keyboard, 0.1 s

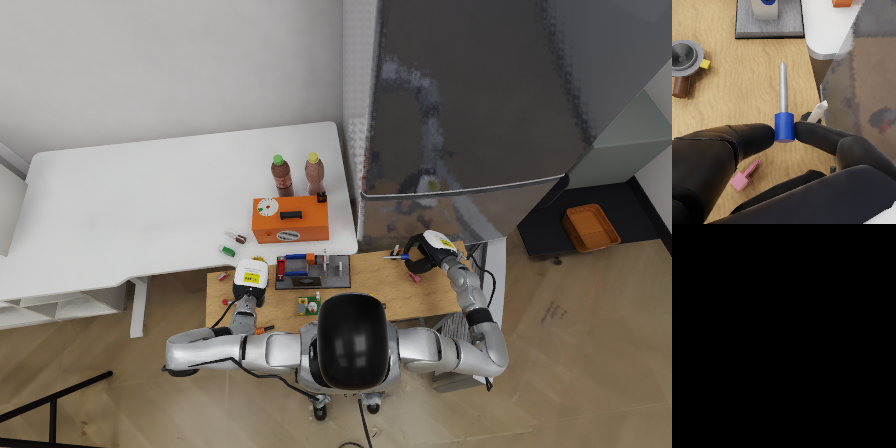R 210 1037 428, -69 72 4, 2 -3 100, 16, tips -19 106 185, -18 135 193, -18 101 111, -38 101 107, -57 105 101. L -234 1050 353, 3 97 25, 3 -25 97, 49, tips 10 90 194, 11 154 198, 12 102 112, 31 108 109, 50 113 101. Camera 1120, -1 89 46, 100 1 0

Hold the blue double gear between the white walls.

R> x16 L> f2 z8
